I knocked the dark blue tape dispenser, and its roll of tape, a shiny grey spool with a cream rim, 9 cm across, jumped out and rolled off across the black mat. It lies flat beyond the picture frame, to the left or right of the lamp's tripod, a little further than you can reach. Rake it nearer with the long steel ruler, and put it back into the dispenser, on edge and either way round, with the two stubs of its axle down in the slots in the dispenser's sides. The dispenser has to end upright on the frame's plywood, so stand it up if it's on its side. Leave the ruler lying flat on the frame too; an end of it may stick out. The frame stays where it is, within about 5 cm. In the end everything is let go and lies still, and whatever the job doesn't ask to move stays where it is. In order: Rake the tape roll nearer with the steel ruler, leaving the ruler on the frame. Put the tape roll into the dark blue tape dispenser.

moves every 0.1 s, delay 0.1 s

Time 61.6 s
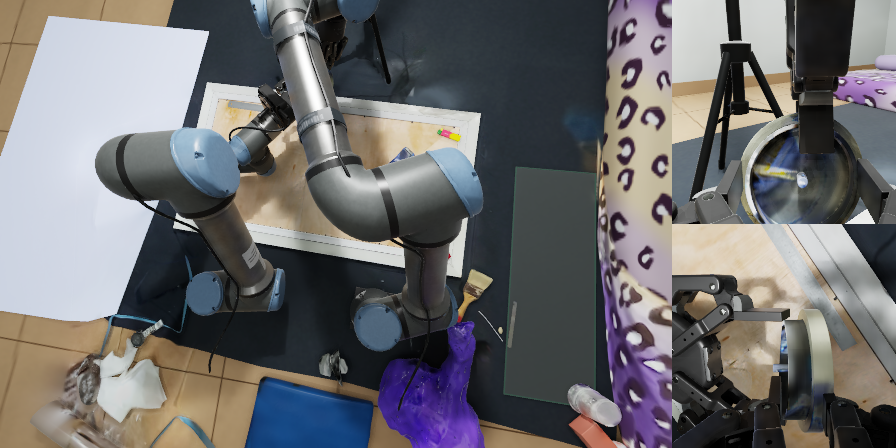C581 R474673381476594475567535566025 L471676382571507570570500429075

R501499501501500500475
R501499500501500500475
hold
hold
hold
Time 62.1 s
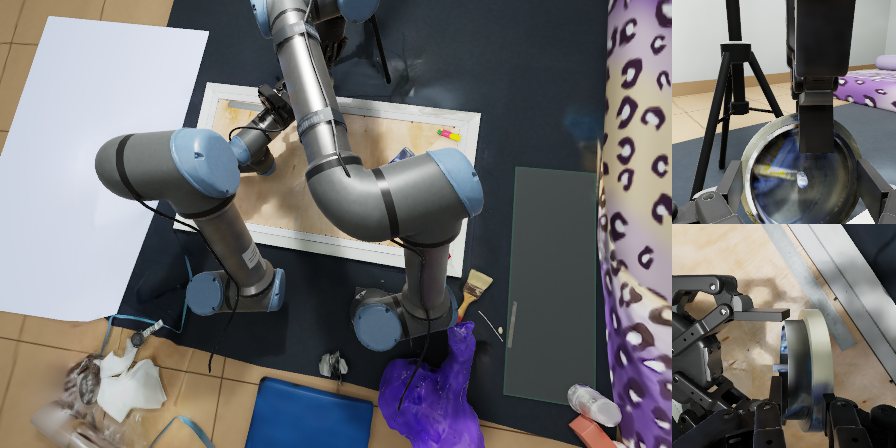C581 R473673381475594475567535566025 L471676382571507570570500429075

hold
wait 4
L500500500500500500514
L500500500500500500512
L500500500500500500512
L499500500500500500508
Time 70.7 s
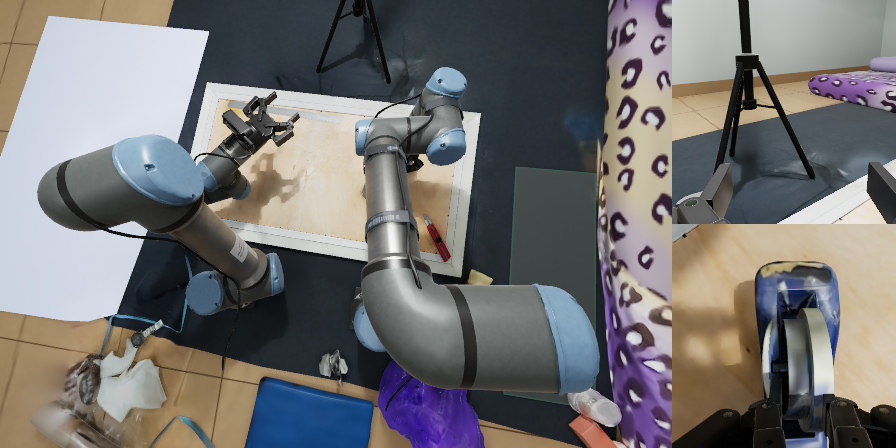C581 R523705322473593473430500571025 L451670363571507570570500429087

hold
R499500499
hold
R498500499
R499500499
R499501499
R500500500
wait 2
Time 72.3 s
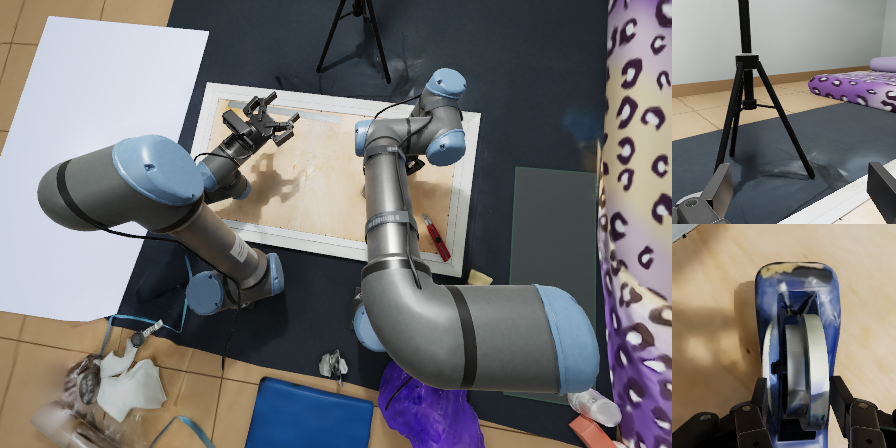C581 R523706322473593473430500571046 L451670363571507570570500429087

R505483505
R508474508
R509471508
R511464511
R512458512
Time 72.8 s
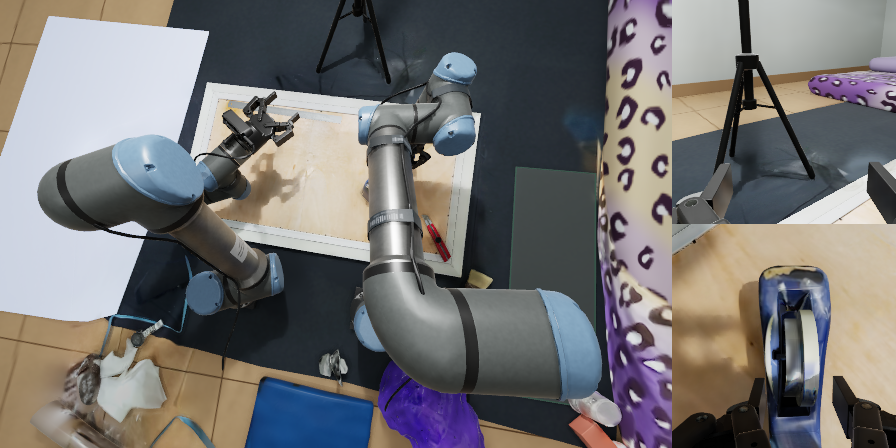C581 R526697325473592473430500571047 L451670363571507570570500429087

R511463511
R509472507
R505486503
R503494501
hold
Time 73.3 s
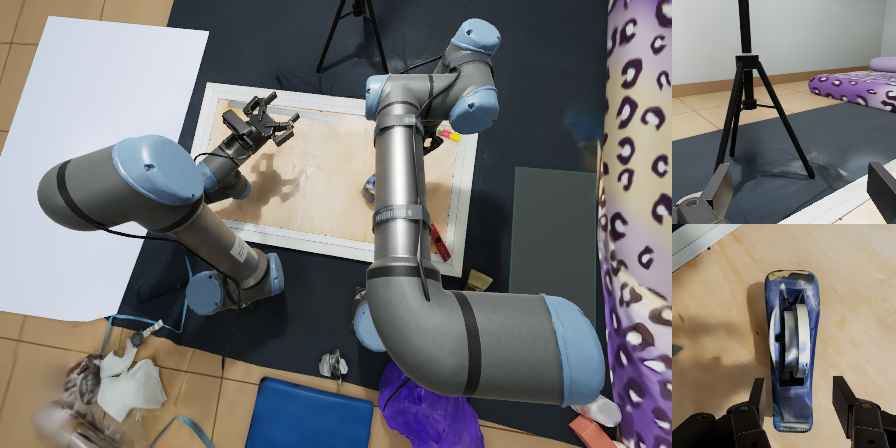C581 R529684328473592473430500571047 L451670363571507570570500429087

hold
hold
hold
hold
hold
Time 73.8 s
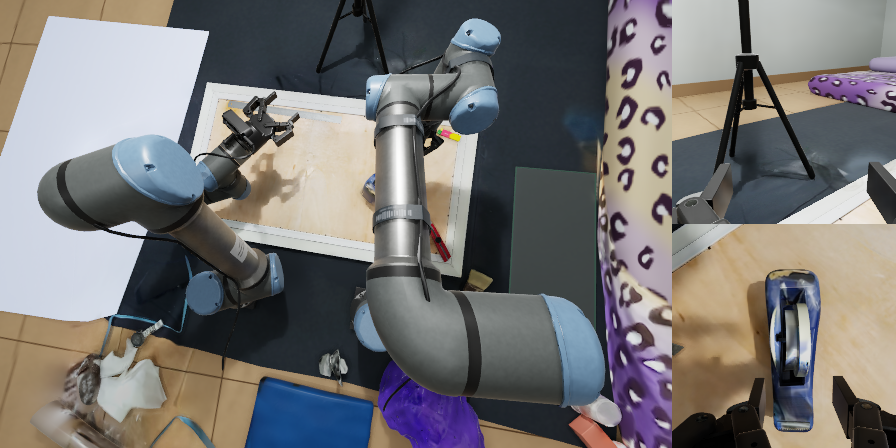C581 R530684328473593473430500571047 L451670363571507570570500429087

hold
hold
hold
hold
hold
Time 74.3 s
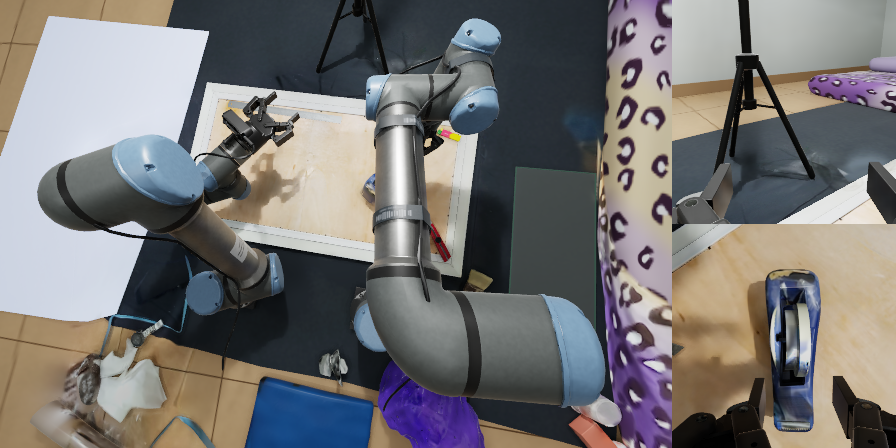C581 R530684328473593473430500571047 L451670363571507570570500429087

hold
hold
hold
hold
hold
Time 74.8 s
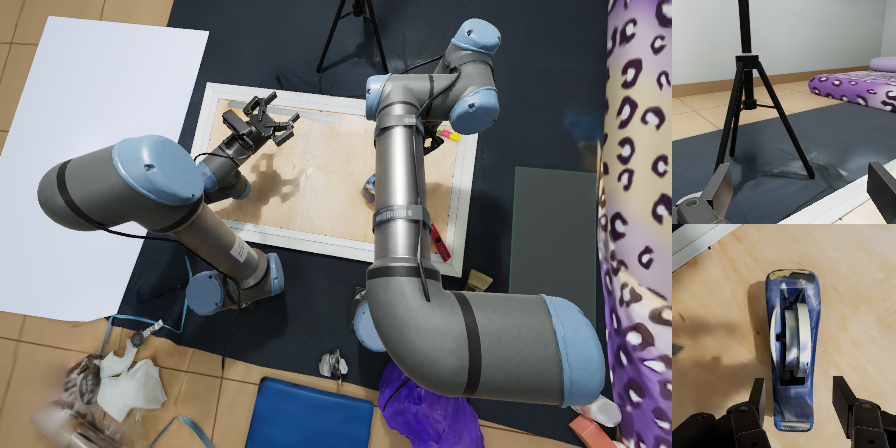C581 R530684328473593473430500571047 L451670363571507570570500429087

done
